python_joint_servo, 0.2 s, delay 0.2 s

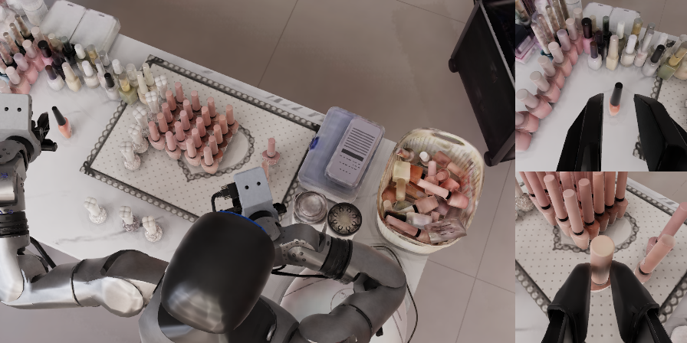R joints -63 -28 63 -31 92 33 -65, 242 81 106, 61 59 -53, 67 -74 -5, 14. L joints 27 63 66 -4 -63 58 -13, 210 442 166, 78 27 -56, 33 -95 0, 22. Camera -163 -116 1320, 34 14 -93, 38 -93 0
right.servo_j([-1.108, -0.493, 1.094, -0.549, 1.613, 0.572, -1.129])
right.gripper.move(0.014)
left.servo_j([0.463, 1.103, 1.150, -0.070, -1.104, 1.021, -0.222])
left.gripper.move(0.022)

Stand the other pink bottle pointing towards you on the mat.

right.servo_j([-1.099, -0.436, 1.162, -0.471, 1.622, 0.594, -1.175])
right.gripper.move(0.000)
left.gripper.move(0.023)
